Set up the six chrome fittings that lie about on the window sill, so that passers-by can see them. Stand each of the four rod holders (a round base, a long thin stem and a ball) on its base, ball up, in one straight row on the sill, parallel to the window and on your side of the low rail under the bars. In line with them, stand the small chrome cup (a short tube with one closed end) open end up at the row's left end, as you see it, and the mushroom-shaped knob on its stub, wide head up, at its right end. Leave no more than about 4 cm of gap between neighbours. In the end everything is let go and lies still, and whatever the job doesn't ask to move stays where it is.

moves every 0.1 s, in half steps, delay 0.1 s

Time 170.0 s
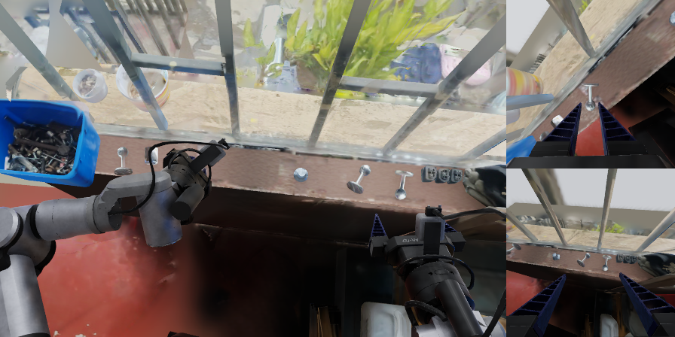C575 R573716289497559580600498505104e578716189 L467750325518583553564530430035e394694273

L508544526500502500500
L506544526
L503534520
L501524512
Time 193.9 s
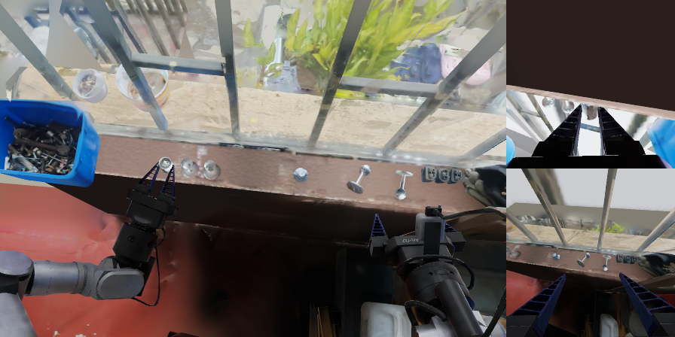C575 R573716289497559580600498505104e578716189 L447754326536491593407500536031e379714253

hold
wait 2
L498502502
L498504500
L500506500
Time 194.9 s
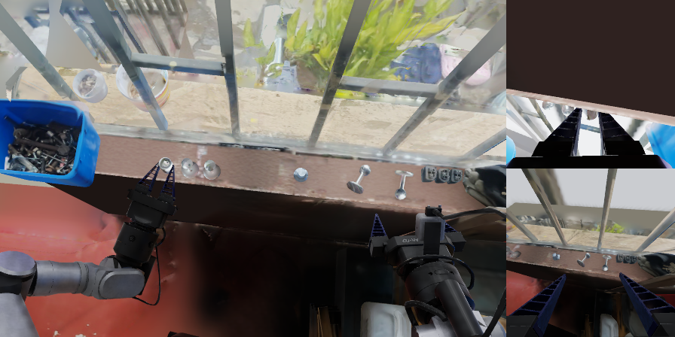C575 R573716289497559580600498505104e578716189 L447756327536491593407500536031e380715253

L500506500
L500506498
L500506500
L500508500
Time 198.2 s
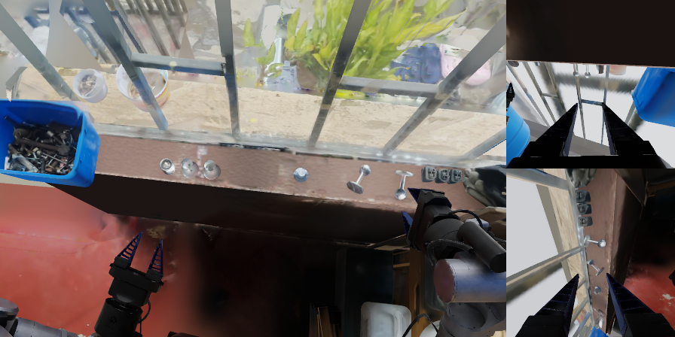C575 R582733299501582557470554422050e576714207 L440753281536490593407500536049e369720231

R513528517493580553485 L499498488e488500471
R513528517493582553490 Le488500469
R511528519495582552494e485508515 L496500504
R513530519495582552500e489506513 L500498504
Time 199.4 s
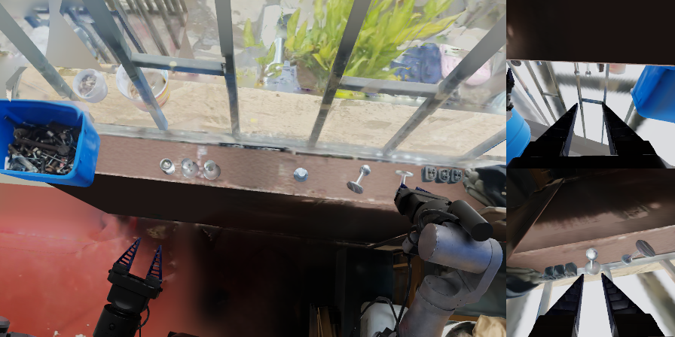C575 R588750309502587550403490522035e566720216 L439753279535490593407499536049e367720224

hold
hold
hold
hold
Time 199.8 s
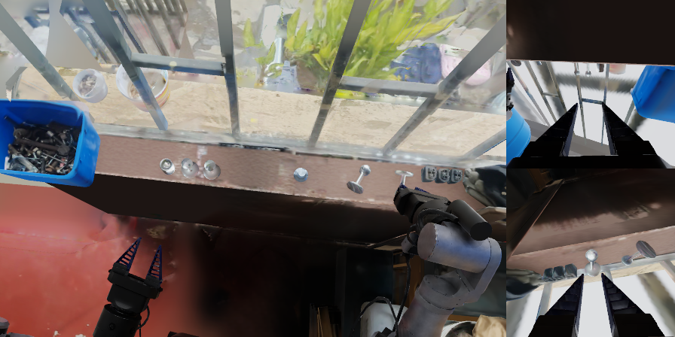C575 R588750309502587550403490522035e565720216 L439753279536490593407499536049e367720224

R501520510500498500500
R501538518
R501548520
R501544522
R501532518
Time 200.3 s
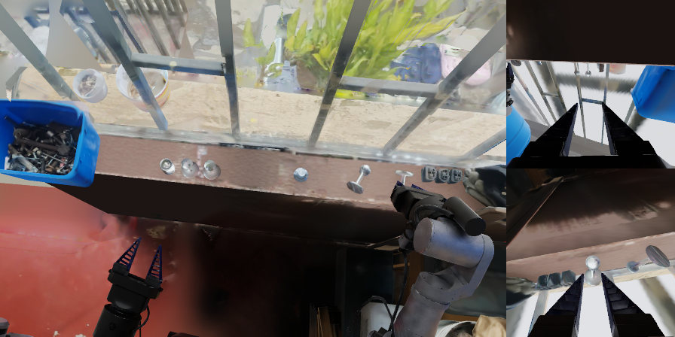C575 R589758313502587550403490521035e564721216 L439753279536490593407499536049e367720224

R499522512
R498510508500498500465
R498504504498498502465
R500498502500500502478
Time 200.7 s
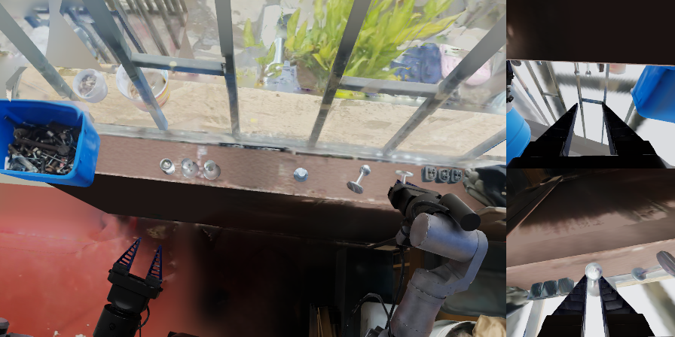C575 R589762314501587549403489521008e563721218 L439753279536490593407499536049e367720224

R502498500500500500492
R500498500500500500492
R500498500500500500492
hold
R500482502502498498492
R498466502
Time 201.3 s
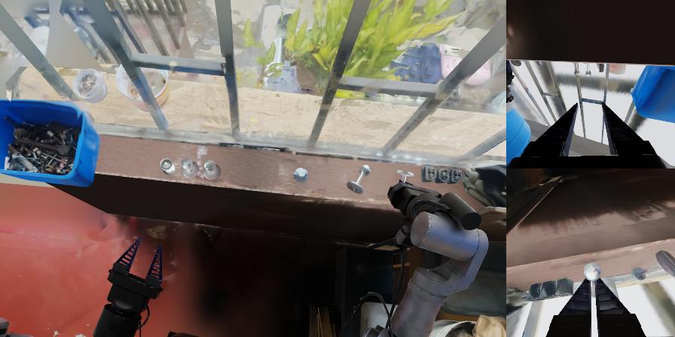C575 R589761314501587549403490520009e564720217 L439753279536490593407499536049e367720224

R478442505511480491492
R462428506521462483492
R446440503524450472492
R436454504528444464492
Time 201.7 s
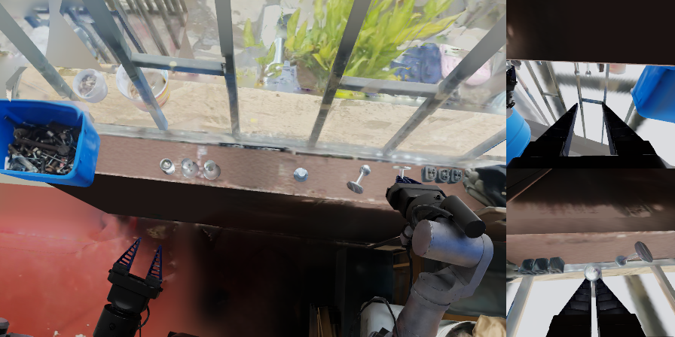C575 R582748315498581559400501496008e565721214 L439753279536490593407499536049e367720224

R424468505527440458492
R420476503527442454492
R416482505527444452492
R416488503527444450492
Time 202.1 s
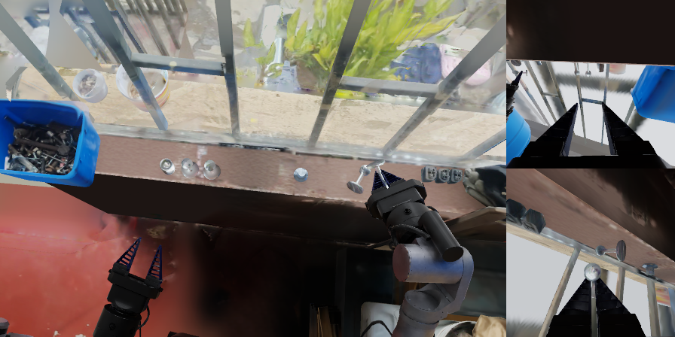C575 R566742317494568573416537459008e565725206 L439753279536490593407499536049e367720224

R414490503525446446492
R412494503525450444492e489514479
R410494506524452440492e487512485
R408498506522452441492
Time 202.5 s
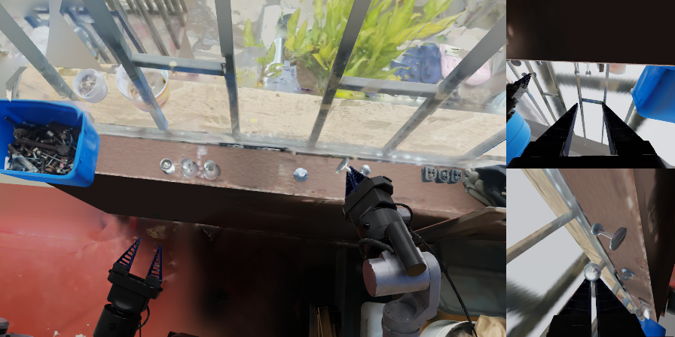C575 R549740318491557582459572445008e564728201 L439753279536490593407499536049e367720224

R408498506522454439492
R410500504522456439492
R404502504522458437492
R406500506522460435492
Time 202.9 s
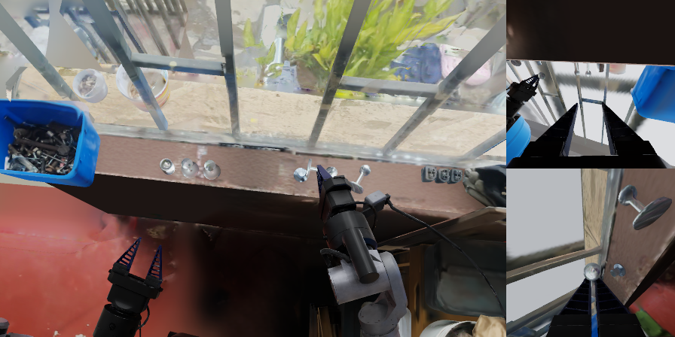C575 R532740320489548587514587453008e564728201 L439753279536490593407499536049e367720224

R402502504520460435492
R404502504522460433492e480504529
R404506504520462431492e474506534
R404508504520464433492
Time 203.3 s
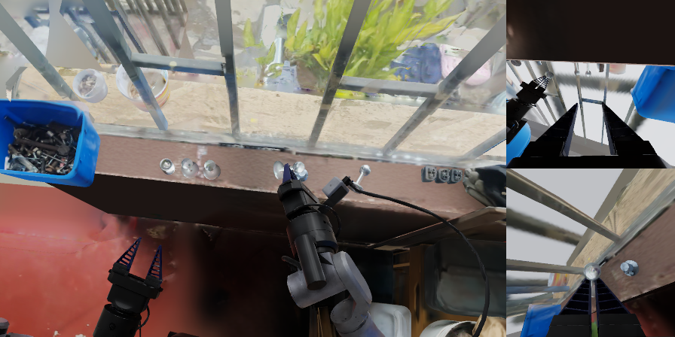C575 R513741321487541591565572477008e561728207 L439753279536490593407499536049e367720224

R406514506520466431492
R408520506518468427492
R412526503514470431492
R418530503514472433492
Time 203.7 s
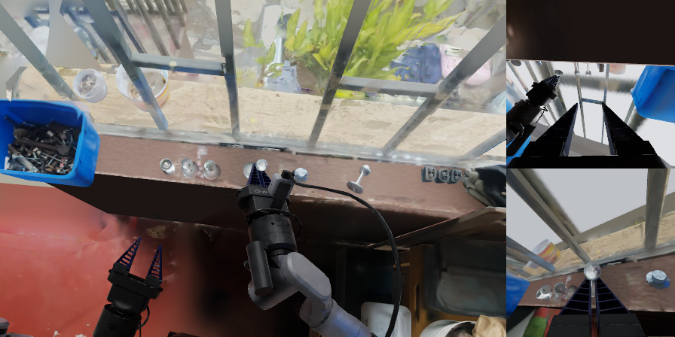C575 R496744322485535592595531503008e555727215 L439753279536490593407499536049e367720224

R438542502511478447492
R452546501508484461492
R478540501503492478492e476512499
R488530501501496490492
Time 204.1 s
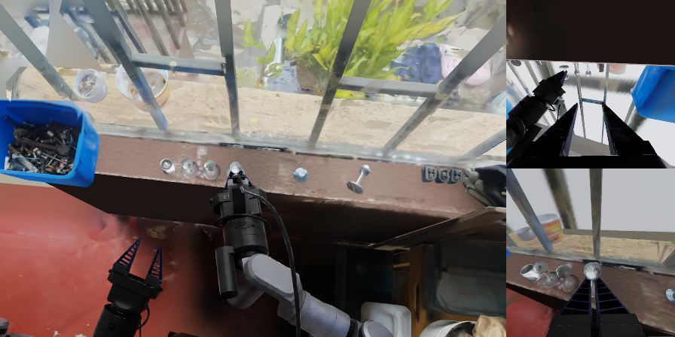C575 R486752323485534593599500516008e550728220 L439753279536490593407499536049e367720224

R500518502
R498508500
R496502498
hold
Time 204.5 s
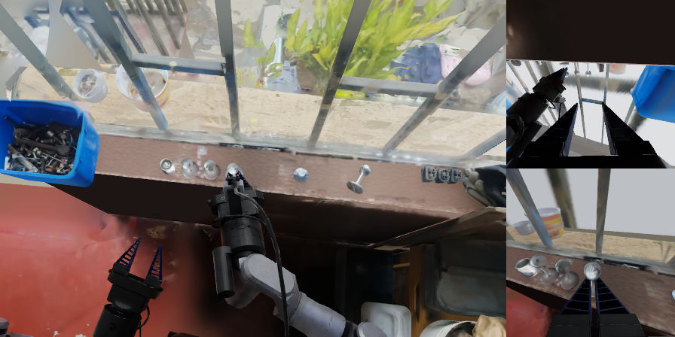C575 R486754323485534593599500516008e548729219 L439753279536490593407499536049e367720224

hold
R498506498
R498510500
R498512500
R498512500
R500508498
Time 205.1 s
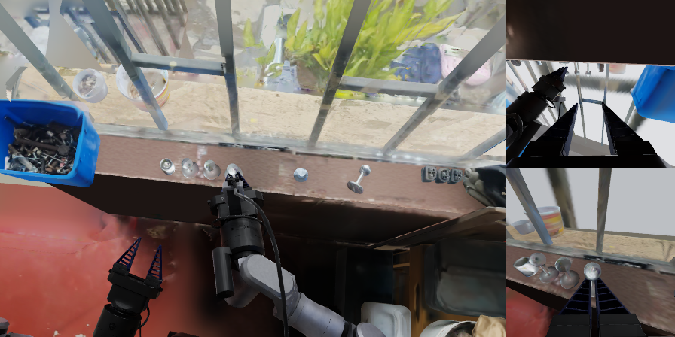C575 R486755323485534593599500516009e548729219 L439753279536490593407500536049e367720224

R500510498
R500510500
R500514500
R500512500
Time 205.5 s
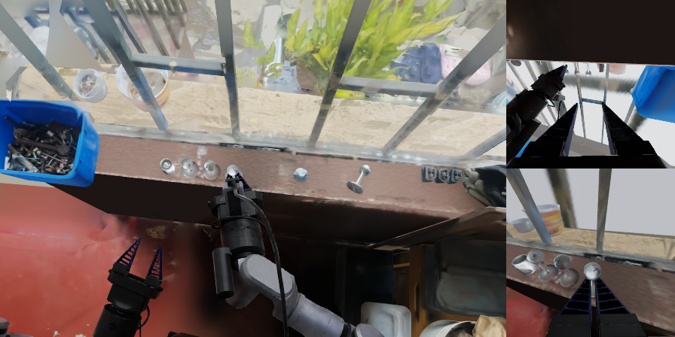C575 R486757323485534593599500516009e548729218 L439753279536490593407500536049e367720224

R500516498
R500500500500500500492
R500500500
hold
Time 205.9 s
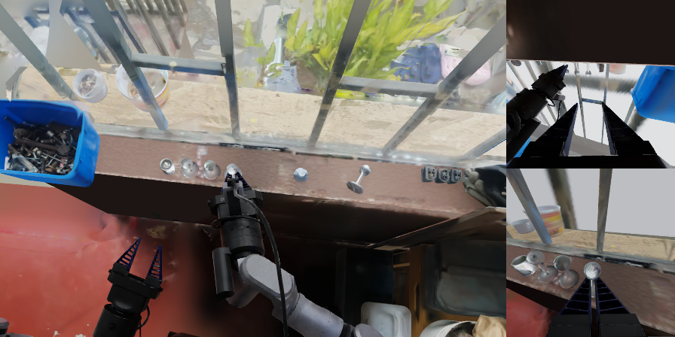C575 R485757323485533593599500516009e547730218 L439753279536490593407500536049e367720224

hold
R500500500500500500519
R502500500500500500519
R502500500500500500515
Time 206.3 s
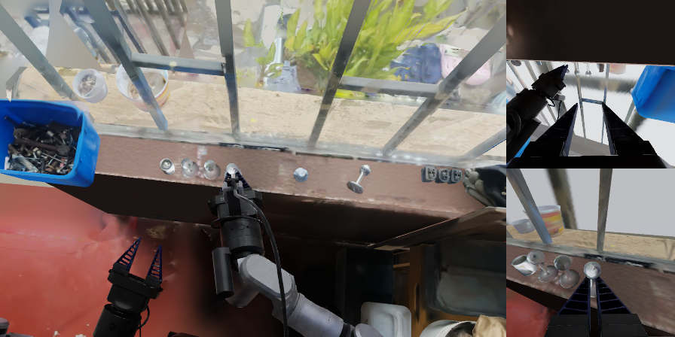C575 R485757323485533593599500516025e547730218 L439753279536490593407500536049e367720224

hold
hold
hold
R501496488
R503492476
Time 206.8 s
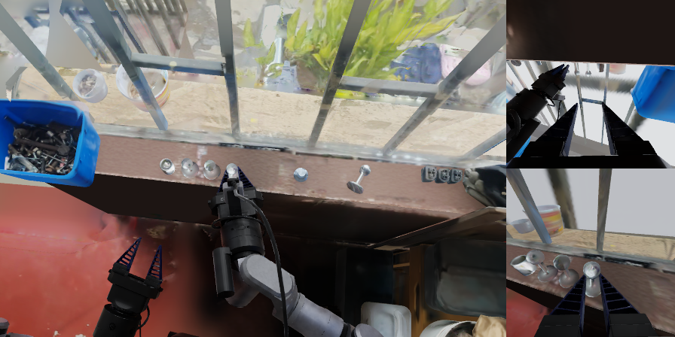C575 R486756322485533593599500516026e549730217 L439753279536490593407500536049e367720224

R505484458
R509476445
R540484459508506500500
R571494480516512501500
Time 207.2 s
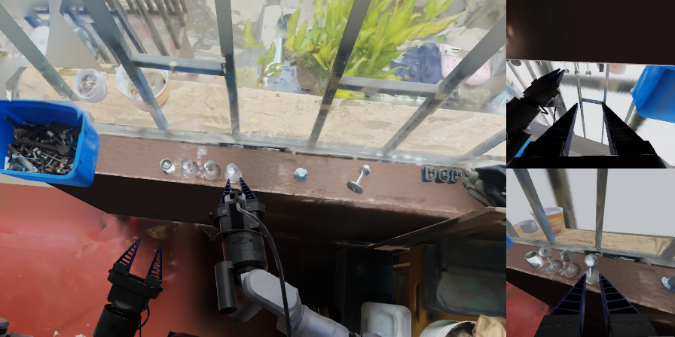C575 R492752314488529595599499513026e553731209 L439753279536490593407500536049e367720224

R601514486520518501507
R613518487526522500506
R615532479524522501506e504518406
R609534473522520501500e497516412
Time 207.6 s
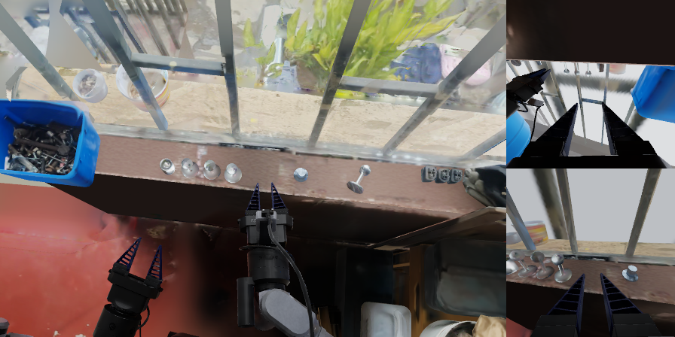C575 R510753312499512599600499501032e557733197 L439753279536490593407500536049e367720224

R593530476518518499500
R575526481514514497500
R546516497508508500500
R527512508504504500500
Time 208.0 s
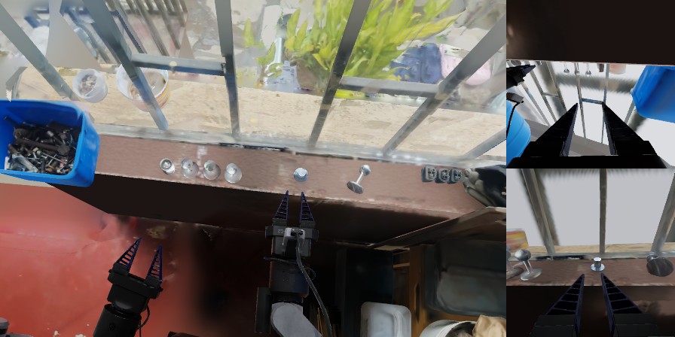C575 R526758308509501600600500491034e556734187 L439753279536490593407500536049e367720224

R511502509
R502500504
hold
hold
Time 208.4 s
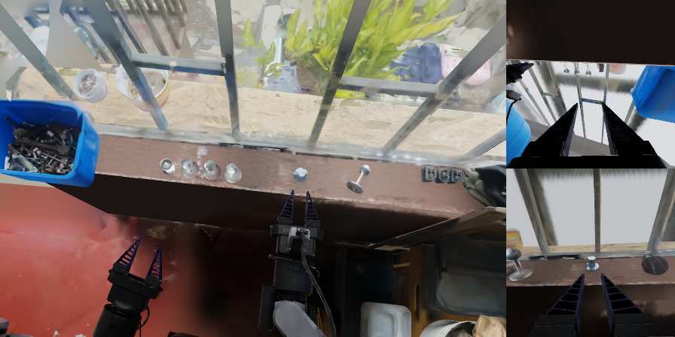C575 R527758309510500600600500490034e556734189 L439753279536490593407500536049e367720224

R501498524
R503496546
R507494556
R507498554
R506500540
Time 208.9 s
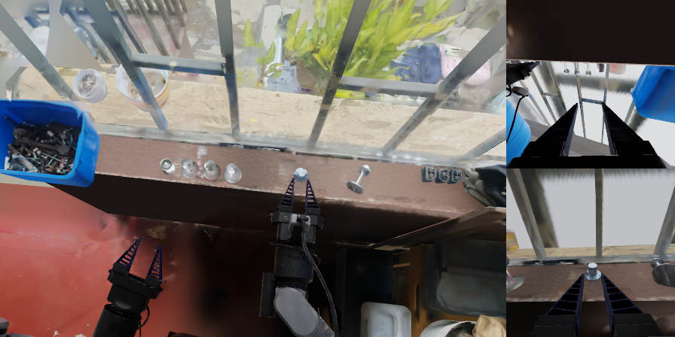C575 R528758319510500600600500490034e555734194 L439753279536490593407500536049e367720224

R504500528
R501502514498500500466
R500500508500500500466
R500500502500500500479
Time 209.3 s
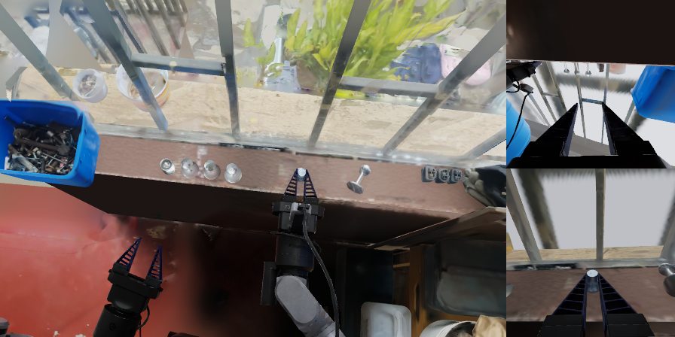C575 R528758323510500600600500490017e554734198 L439753279536490593407500536049e367720224

R500500502500500500483
R500498500500500500483
R500498500500500500483
R500484500500500496490
R500470500500500492490
R496454500498500462490
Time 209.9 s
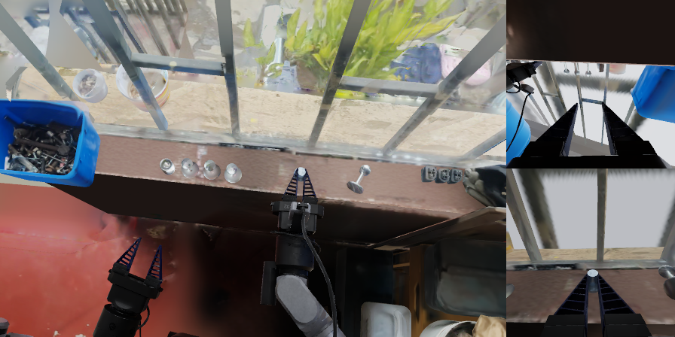C575 R528755323510501600599497490017e555734199 L439753279536490593407500536049e367720224

R490448499496500434490
R480458497493498416490
R478472497492496404490
R478482497492494400490
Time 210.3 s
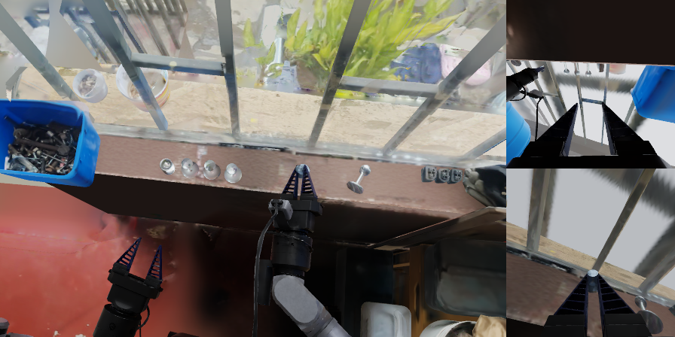C575 R526747322509500600580440493017e558731203 L439753279536490593407500536049e367720224

R480488495492494398490
R480492495494494398490
R480496495494494398490
R482502497496494398490
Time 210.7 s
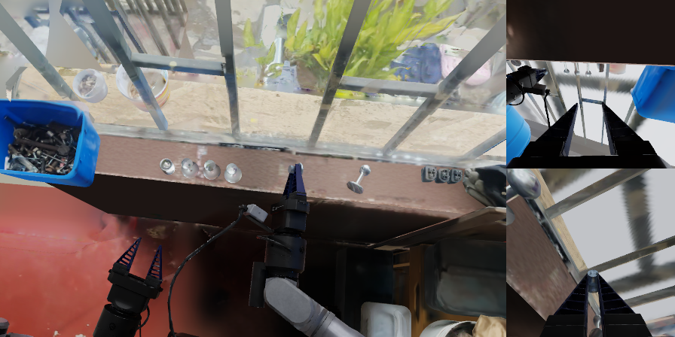C575 R521745322505500600517401499017e560727208 L440753279536490593407500536049e367720224

R482502497498492398490
R484506495500490396490
R484506495500490398490
R484512497502490398490
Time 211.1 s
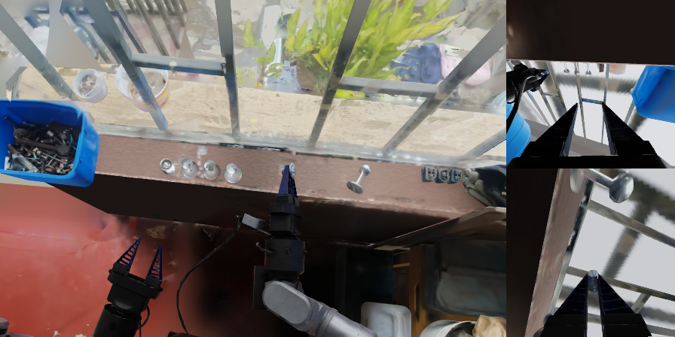C575 R517746321498500600444417499017e563723213 L440753279536490593407500536049e367720224

R482512497506488397490
R486520497508488403490
R486526497508488409490
R490534497506490428490
